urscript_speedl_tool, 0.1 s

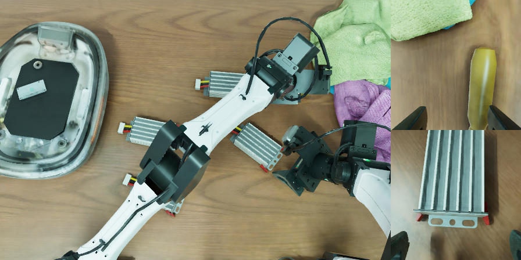R 219 869 233, -53 77 35, 59 4 81, 83. L 237 854 425, 40 83 40, 1 43 -90, 50. Camera 906, 1 94 33, 100 -1 0

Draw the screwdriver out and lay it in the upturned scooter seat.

speedl(in_tool([0.000, 0.000, 0.000, 0.00, 0.00, 0.00]), a=5) # right
rq_move(18) # right
speedl(in_tool([-0.009, 0.037, 0.052, -0.07, -0.01, -0.08]), a=5) # left
rq_move(113) # left
